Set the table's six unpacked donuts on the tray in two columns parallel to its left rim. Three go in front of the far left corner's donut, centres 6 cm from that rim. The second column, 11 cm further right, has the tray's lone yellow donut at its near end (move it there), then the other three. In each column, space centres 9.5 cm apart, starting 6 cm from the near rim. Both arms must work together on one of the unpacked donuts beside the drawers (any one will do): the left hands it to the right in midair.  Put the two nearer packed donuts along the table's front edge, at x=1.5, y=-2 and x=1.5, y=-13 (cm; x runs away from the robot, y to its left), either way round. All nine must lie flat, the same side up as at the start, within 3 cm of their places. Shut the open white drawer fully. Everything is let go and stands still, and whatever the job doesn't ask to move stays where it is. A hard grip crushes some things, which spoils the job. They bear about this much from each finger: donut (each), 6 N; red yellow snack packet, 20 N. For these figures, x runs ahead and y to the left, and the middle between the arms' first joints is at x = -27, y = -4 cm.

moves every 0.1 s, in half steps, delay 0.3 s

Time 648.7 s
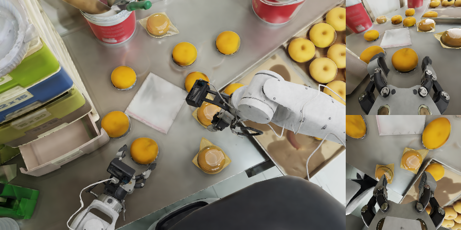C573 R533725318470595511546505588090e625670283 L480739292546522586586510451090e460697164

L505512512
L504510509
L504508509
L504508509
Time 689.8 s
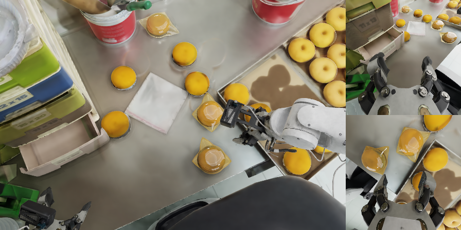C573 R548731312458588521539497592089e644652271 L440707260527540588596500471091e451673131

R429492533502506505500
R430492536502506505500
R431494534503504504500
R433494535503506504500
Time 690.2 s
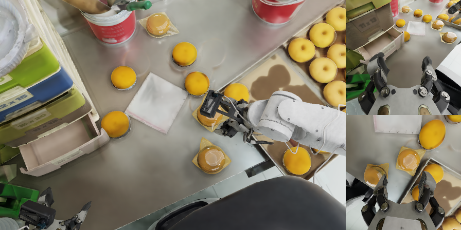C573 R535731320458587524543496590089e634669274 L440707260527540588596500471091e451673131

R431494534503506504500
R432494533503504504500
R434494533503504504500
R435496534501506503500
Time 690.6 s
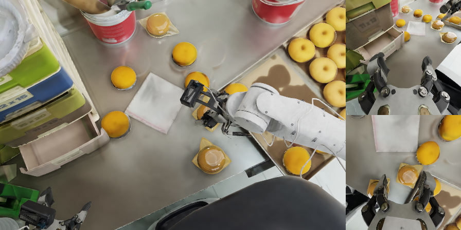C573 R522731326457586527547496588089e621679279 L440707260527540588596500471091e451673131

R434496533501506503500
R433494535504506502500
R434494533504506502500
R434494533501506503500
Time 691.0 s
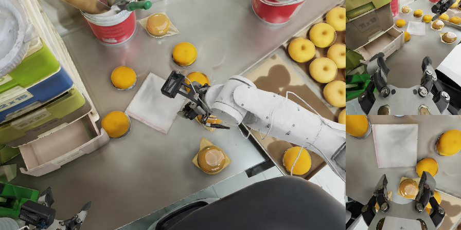C573 R509731333457585529551496586089e607683283 L440707260527540588596500471091e451673131

R434496533501506503500
R433494535503506504500
R434494533504506502500
R435494534504506502500
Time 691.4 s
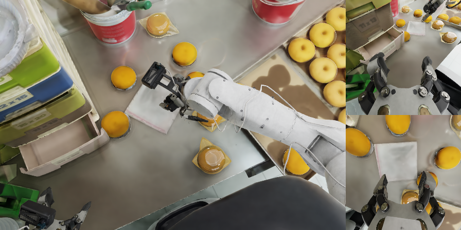C573 R496731339458585532555495583089e593684287 L440707260527540588596500471091e451673131

R434494533
R435494534501506503500
R435494534503506504500
R434494533504506502500
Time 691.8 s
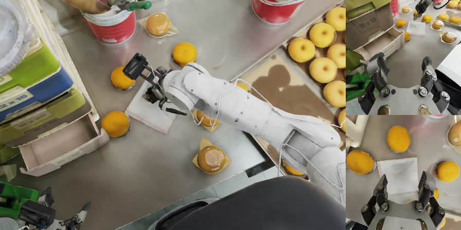C573 R482731346458584535558495581089e579683289 L440707260527540588596500471091e451673131

R437494531502506501500
R460492520
R468498519502502501500
R467504521502504501500
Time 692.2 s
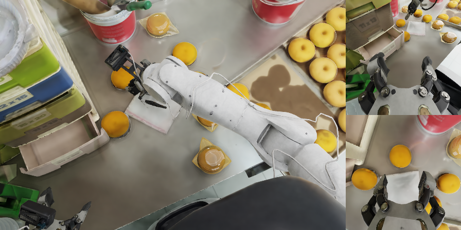C573 R469731352459583538562495578089e565678289 L440707260527540588596500471091e451673131

R464500518
R478496511
R489504508
R492512507
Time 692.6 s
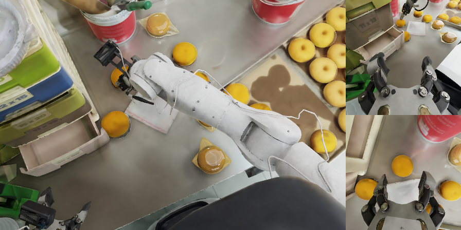C573 R463733355459582539564495577089e556674289 L440707260527540588596500471091e451673131

R494514504
R494508504
R494506504
R494506504
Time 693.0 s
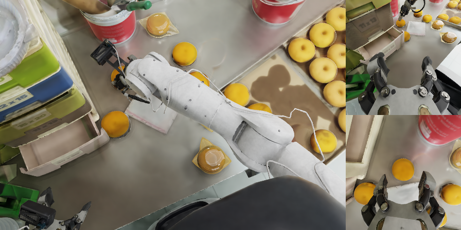C573 R462735356459582540564495577089e552672288 L440707260527540588596500471091e451673131

R494506504502500501500
R494506504
R495500502
R496496503
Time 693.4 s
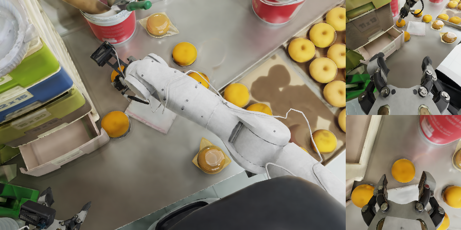C573 R461738357459582540564495577089e550672287 L440707260527540588596500471091e451673131

R496494503
R496494503
R496494503
R496494503
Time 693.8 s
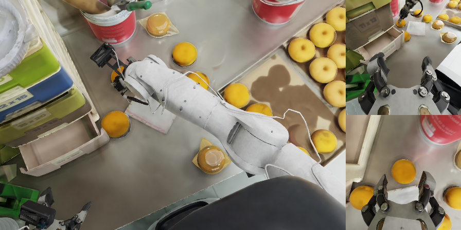C573 R461739357459582540564494577089e549671287 L440707260527540588596500471091e451673131

R499496502
hold
hold
hold
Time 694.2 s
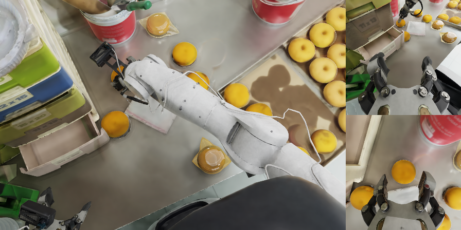C573 R460738357459582540564494577089e549671287 L440707260527540588596500471091e451673131

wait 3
R499514502503500504500
R499530502506500505500
R503546499505500503500
R505550498505500503500
R499542497505500503500
R500542496505500503500
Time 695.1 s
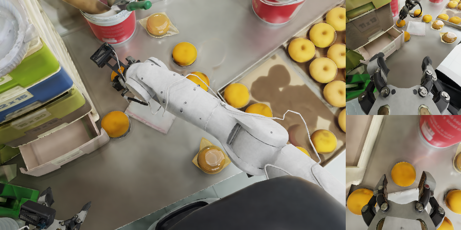C573 R460742358456579543564493577089e549673286 L440707260527540588596500471091e451673131

R500526496502500501495
R504514493498500499495
R499504497500500500494
R499502497500500500494
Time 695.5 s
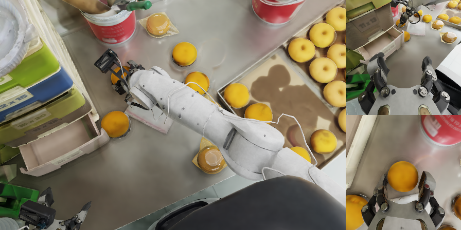C573 R460748358455576546564492576087e548674284 L440707260527540588596500471091e451673131

R501504498500500500494
R501502498500500500494
R501504498500500500494
R501504498500500500494
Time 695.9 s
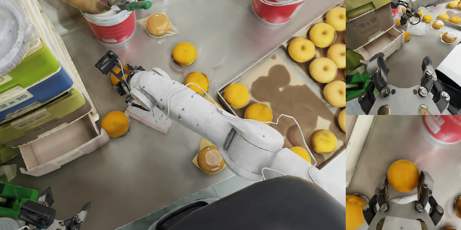C573 R460748358454576546564492576079e548674283 L440707260527540588596500471091e451673131

R501502498500500500494
hold
hold
hold
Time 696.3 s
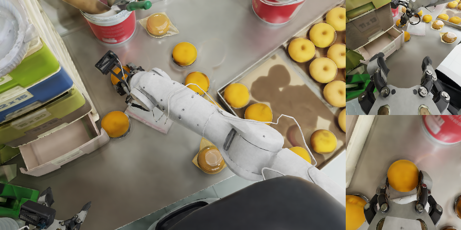C573 R460748358454576546564492576074e548674284 L440707260527540588596500471091e451673131

hold
R502482501
R502462501
R496434503
R492418503
R492444503
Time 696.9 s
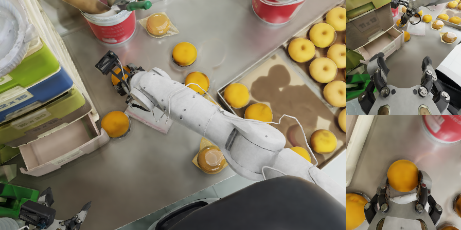C573 R461746358455577546564492576073e550675284 L440707260527540588596500471091e451673131

R495474506
R499492506
R497492505
R498492504
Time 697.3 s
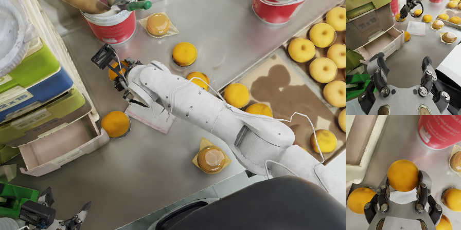C573 R460736357455576546564492577073e554676287 L440707260527540588596500471091e451673131

R496492503
R496492503
R498494504
R498496504
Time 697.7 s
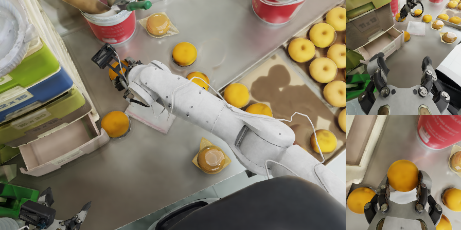C573 R460736358455576546564492577073e554676287 L440707260527540588596500471091e451673131

hold
hold
hold
hold
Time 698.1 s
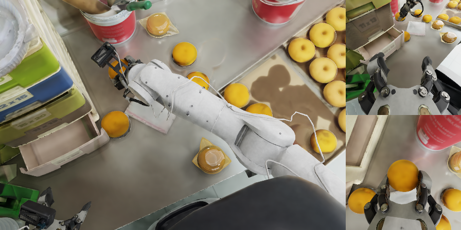C573 R460736358454576546564492576073e556676287 L440707260527540588596500471091e451673131

hold
R526500489
R554500478
R571508471
R570508468498498499500
R568504467
R571504471500498500500
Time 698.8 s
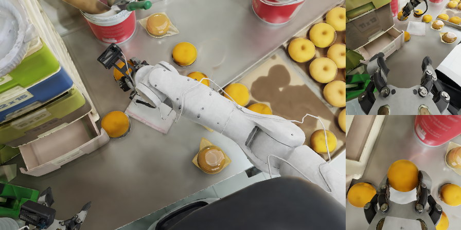C573 R468735355454576546564492576073e565680287 L440707260527540588596500471091e451673131

R570504468
R570506468
R570504468498498499500
R570504468
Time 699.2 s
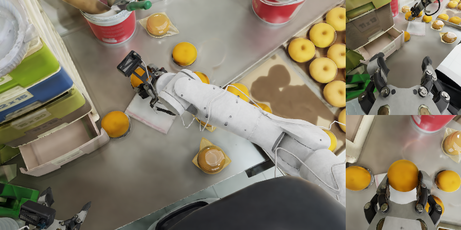C573 R482734349453576546563492577073e582686286 L440707260527540588596500471091e451673131

R571504471501498498500e570512473
R570506468e569510470
R570506468
R570504468498498499500
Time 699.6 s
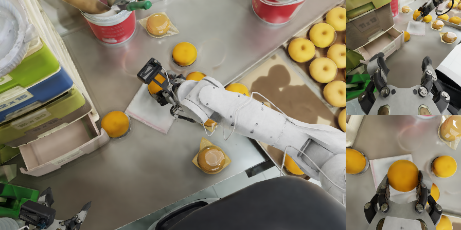C573 R495734344453576545562492578073e597687283 L440707260527540588596500471091e451673131

R571502471
R572504469
R570504468
R570504468498498499500
